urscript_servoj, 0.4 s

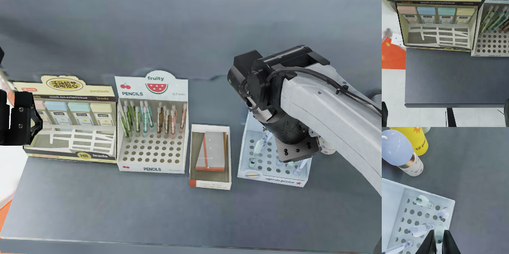R joints 25 105 91 -82 34 114, 328 -201 177, 16 -54 -83, -99 -9 -13, 9. L joints 12 76 98 -83 7 11, 276 287 324, 49 -2 -87, -1 -100 1, 98. Camera 10 16 706, 56 0 -83, 0 -100 0
servoj([0.4396, 1.8268, 1.5948, -1.4381, 0.5873, 1.9837]) # right
rq_move(231) # right
servoj([0.2134, 1.3332, 1.7126, -1.4553, 0.1199, 0.1855]) # left
rq_move(0) # left

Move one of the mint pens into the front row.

servoj([0.4336, 1.8343, 1.5842, -1.4255, 0.5904, 1.9829]) # right
rq_move(255) # right
